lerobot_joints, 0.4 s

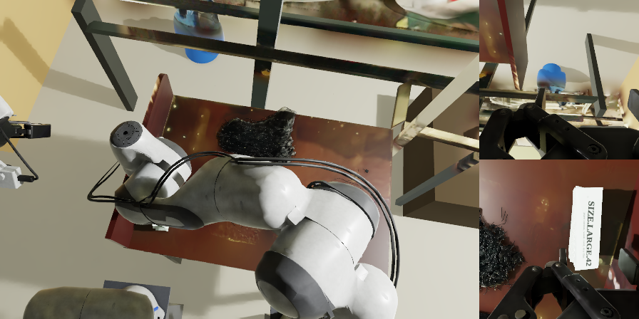R joints 15 19 40 -120 -12 130 55, 323 211 148, -9 -1 -100, -10 100 0, 60. L joints 3 -49 27 -147 8 128 22, 375 455 425, 48 -1 -88, 0 100 -1, 88. Camera 62 -39 1163, 36 2 -93, 10 -99 2
{"right_j1.pos": 15.1, "right_j2.pos": 19.5, "right_j3.pos": 39.7, "right_j4.pos": -119.7, "right_j5.pos": -11.9, "right_j6.pos": 130.3, "right_j7.pos": 54.9, "right_grip.pos": 69, "left_j1.pos": 2.9, "left_j2.pos": -48.6, "left_j3.pos": 26.9, "left_j4.pos": -146.6, "left_j5.pos": 7.8, "left_j6.pos": 127.5, "left_j7.pos": 21.6, "left_grip.pos": 100}

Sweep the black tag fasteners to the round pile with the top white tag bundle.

{"right_j1.pos": 18.0, "right_j2.pos": 24.2, "right_j3.pos": 37.2, "right_j4.pos": -121.6, "right_j5.pos": -15.6, "right_j6.pos": 135.9, "right_j7.pos": 58.1, "right_grip.pos": 69, "left_j1.pos": 2.9, "left_j2.pos": -48.6, "left_j3.pos": 26.9, "left_j4.pos": -146.6, "left_j5.pos": 7.8, "left_j6.pos": 127.5, "left_j7.pos": 21.6, "left_grip.pos": 100}
